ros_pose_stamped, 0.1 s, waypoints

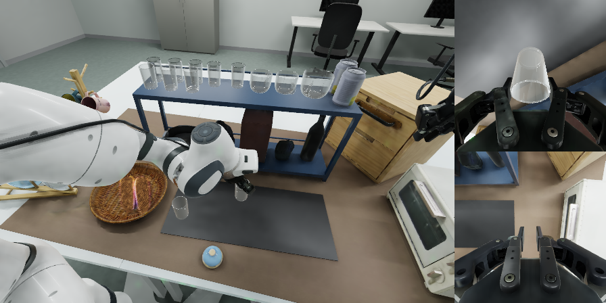R 438 -373 404, 26 2 -97, 5 -100 0, 22. L 426 46 110, 33 -27 -91, 63 78 0, 54. Camera -36 26 700, 72 13 -68, 19 -98 2
right_pose: {position: {x: 0.4381, y: -0.3728, z: 0.4042}, orientation: {x: -0.991, y: -0.025, z: -0.130, w: 0.005}}
right_gripper: {position: 0.0215}
left_pose: {position: {x: 0.4259, y: 0.0464, z: 0.1101}, orientation: {x: 0.325, y: 0.921, z: -0.074, w: 0.203}}
left_gripper: {position: 0.0545}

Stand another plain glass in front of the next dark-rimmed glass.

right_pose: {position: {x: 0.4379, y: -0.3730, z: 0.4040}, orientation: {x: -0.991, y: -0.026, z: -0.134, w: 0.005}}
right_gripper: {position: 0.0217}
left_pose: {position: {x: 0.4297, y: 0.0501, z: 0.1184}, orientation: {x: 0.321, y: 0.922, z: -0.072, w: 0.206}}
left_gripper: {position: 0.0139}
